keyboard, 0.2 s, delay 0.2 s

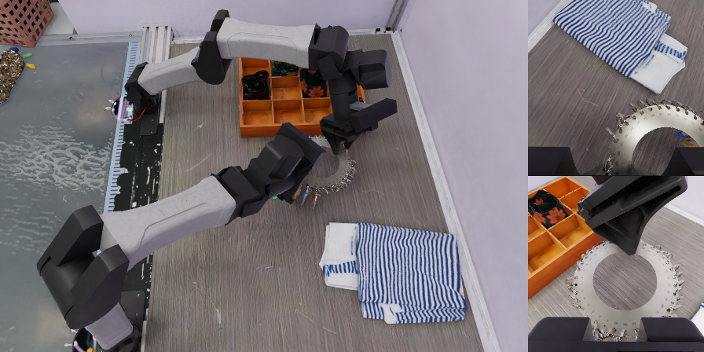R 63 725 353, 52 64 57, 72 2 -69, 11. L 177 721 441, 25 80 -55, -86 -8 -50, 27. Camera 832, 0 89 45, 100 0 0

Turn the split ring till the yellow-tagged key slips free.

R> d1 r2 w2 k5 e1 j5 L> x27
